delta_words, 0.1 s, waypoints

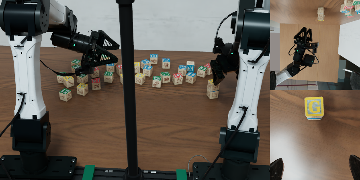R 297 579 945, -9 95 31, 95 -1 31, 84. L -62 502 978, 96 29 -1, 0 2 100, 93. Camera 695, 0 55 84, 100 0 0

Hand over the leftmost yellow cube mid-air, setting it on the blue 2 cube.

done
